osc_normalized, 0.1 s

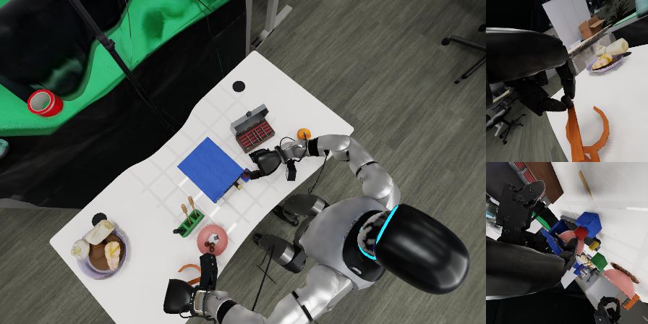R 341 -64 58, 58 8 -81, 1 99 11, 94, tips -12 30 127, -7 140 125, -44 51 62. L 269 419 119, -3 17 -98, -97 -23 -1, 14, tips -14 -77 124, -12 -100 123, -52 -48 59. Camera 248 129 950, 15 -19 -97, -80 -61 0

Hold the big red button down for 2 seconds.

[0.002, -0.004, -0.020, 0.000, 0.000, 0.000, -0.92, 0.000, 0.000, 0.000, 0.000, 0.000, 0.000, 0.000, 0.000, 0.000, 0.000, 0.000, 0.000, 0.000, 0.000, 0.000, 1.00, 0.000, 0.000, 0.000, 0.000, 0.000, 0.000, 0.000, 0.000, 0.000]
